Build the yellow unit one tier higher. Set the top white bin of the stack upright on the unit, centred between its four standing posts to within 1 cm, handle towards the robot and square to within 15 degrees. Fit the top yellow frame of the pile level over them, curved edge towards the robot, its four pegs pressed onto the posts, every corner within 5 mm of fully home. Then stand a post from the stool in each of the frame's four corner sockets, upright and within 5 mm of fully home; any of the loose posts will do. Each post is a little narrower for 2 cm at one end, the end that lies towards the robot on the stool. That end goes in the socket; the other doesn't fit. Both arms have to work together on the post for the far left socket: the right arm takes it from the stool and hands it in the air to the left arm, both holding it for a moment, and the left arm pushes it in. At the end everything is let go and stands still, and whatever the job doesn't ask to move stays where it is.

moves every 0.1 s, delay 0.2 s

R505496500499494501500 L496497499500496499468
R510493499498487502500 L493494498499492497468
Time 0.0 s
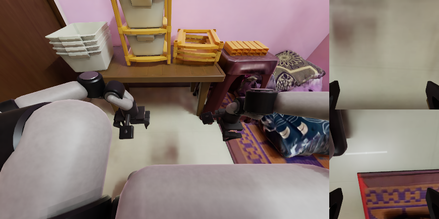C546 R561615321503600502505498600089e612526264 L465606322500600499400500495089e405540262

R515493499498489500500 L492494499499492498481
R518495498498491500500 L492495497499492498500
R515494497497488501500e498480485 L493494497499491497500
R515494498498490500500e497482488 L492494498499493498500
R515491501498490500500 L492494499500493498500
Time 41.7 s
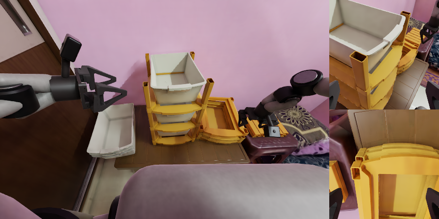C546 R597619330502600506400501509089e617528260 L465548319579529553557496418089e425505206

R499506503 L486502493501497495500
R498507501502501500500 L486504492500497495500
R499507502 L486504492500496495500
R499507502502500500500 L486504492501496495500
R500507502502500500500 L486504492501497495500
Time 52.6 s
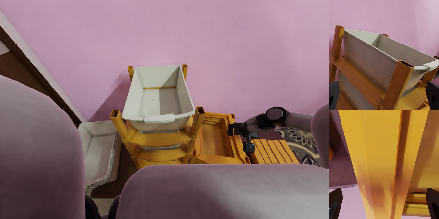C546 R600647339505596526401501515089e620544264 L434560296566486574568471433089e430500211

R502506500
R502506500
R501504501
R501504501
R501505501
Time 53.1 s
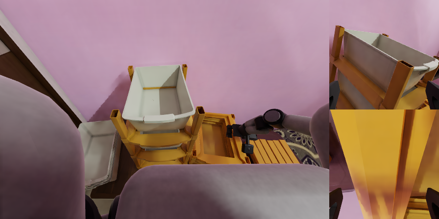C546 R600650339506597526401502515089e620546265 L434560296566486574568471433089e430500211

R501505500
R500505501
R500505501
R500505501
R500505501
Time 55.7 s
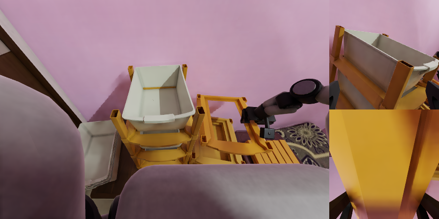C546 R603612341504597526401501511063e621522259 L434560296566486574568471433089e430500211

R496441506501496499490
R495441506501496500490
R495441507501496500490
R498442507501497499490
R495443507501496500490
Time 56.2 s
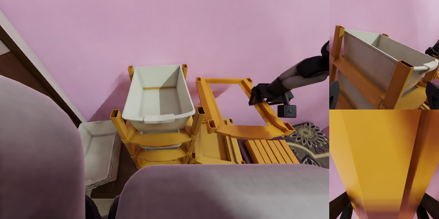C546 R601583343502596526400501503063e619513257 L434560296566486574568471433089e430500211

R494443507501496501490
R488444508501496501490
R480444508501495500490
R470460505501496500490
R464477503
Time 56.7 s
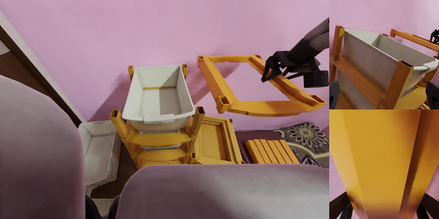C546 R598556346500597526400501497063e616509260 L434560296566486574568471433089e430500211

R462485501
R462491500
R460494499
R460497498
R476499498
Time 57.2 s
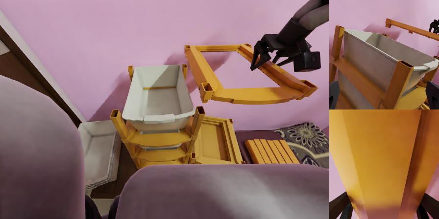C546 R582549347500596527400501496063e613505263 L434560296566486574568471433089e430500211

R475499498
R469500497
R460500496
R473499497
R476499498
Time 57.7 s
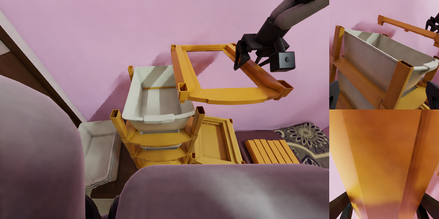C546 R565549346499596527400501496063e610504266 L434560296566486574568471433089e430500211

R470500498
R459501496e489493511
R472500496e491492506
R475497497
R469496499
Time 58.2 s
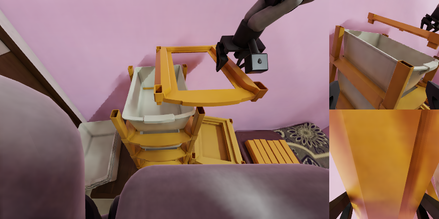C546 R552550345500596526400501495063e607503270 L434560296566486574568471433089e430500211

R460500496
R472502495
R475501496
R472500497
R466500495e483491511
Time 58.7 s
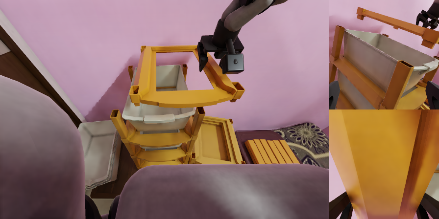C546 R538549345499596528400500495063e603501275 L434560296566486574568471433089e430500211

R473501495e485489506
R480502498
R485504500
R488507499
R489507498
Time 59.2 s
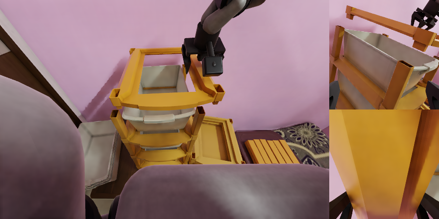C546 R526550344500596527400501495063e597499280 L434560296566486574568471433089e430500211

R491507498
R492506498e494495500
R493506498e494494500
R495502500
R495499502
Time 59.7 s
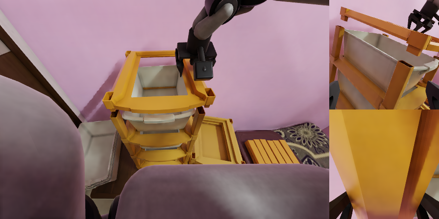C546 R522555343500597525400502494063e595499282 L434560296566486574568471433089e430500211

R496501501
R496502500
R498502500
hold
hold
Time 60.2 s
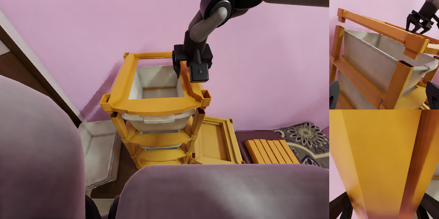C546 R520554343500596527400501495063e593499283 L434560296566486574568471433089e430500211

hold
hold
hold
R502501500
R504503500
R503504500
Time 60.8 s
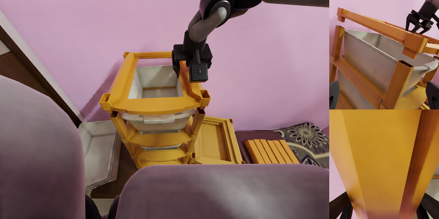C546 R519554343500596527400501495063e593499283 L434560296566486574568471433089e430500211

R502505499
R501506498
R501507499
R501504500
R501502499
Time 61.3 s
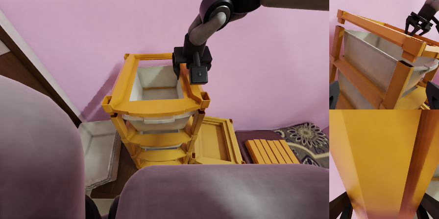C546 R520556344500596527400501495063e594499283 L434560296566486574568471433089e430500211

hold
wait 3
R501502499
R501504499
R501505499
R501505499
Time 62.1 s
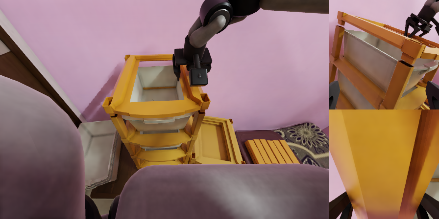C546 R520558343500596527400501495063e594500283 L434560296566486574568471433089e430500211

R500504500
R500505500
R500503500
hold
hold
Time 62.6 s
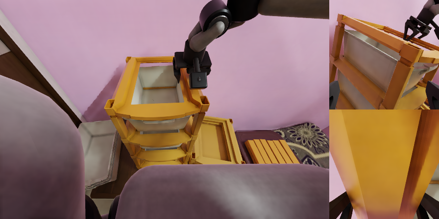C546 R521560343500596527400501495063e594500283 L434560296566486574568471433089e430500211

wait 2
R500502499
R500504499
R499505500
R500505500
R500505500
R499504500
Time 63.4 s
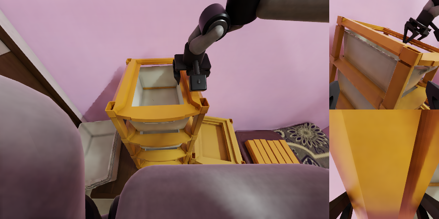C546 R521562343500596527400501495063e594501283 L434560296566486574568471433089e430500211

R500503500
hold
hold
hold
R500500500500500500523
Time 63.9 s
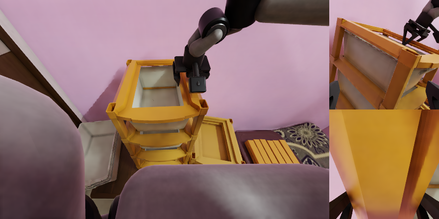C546 R520563343499596527400501495063e595501283 L434560296566486574568471433089e430500211

R500500500500500500523
R500500500499500500518
hold
hold
hold
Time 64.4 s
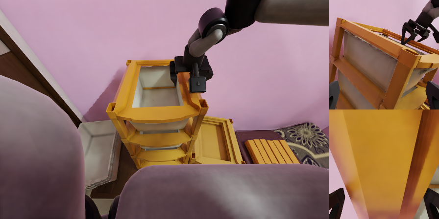C546 R520563343500596527400501495085e595501283 L434560296566486574568471433089e430500211

hold
R504477498
R509456497501501500500
R517459500501509502500
R524478499497517503500
R531498495494520503500
R533500494494520503500
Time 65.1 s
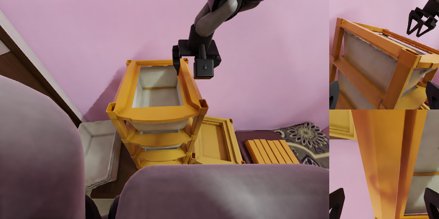C546 R525551341499597524400497505085e596497277 L434560296566486574568471433089e430500211

R533498493495519503500
R532498492495519503500
R532499491494519504500
R532499492494519504500
R533500492495519503500e506495475
